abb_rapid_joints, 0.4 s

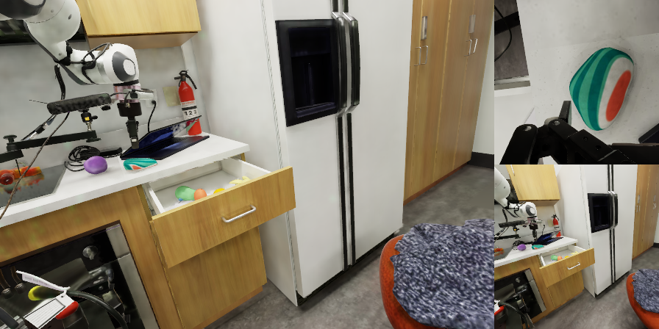R joints 33 34 15 -84 -2 113 67, 475 498 227, -13 4 -99, 34 94 -1, 87. Camera 186 -446 389, 62 72 -32, 71 -69 -15
MoveAbsJ [32.5,33.8,14.9,-84.1,-2.3,113.0,66.8], vmax, fine, tool0;
g_MoveTo 87.4;

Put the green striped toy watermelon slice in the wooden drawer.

MoveAbsJ [37.4,33.6,11.0,-86.9,-6.3,115.3,84.3], vmax, fine, tool0;
g_MoveTo 87.3;
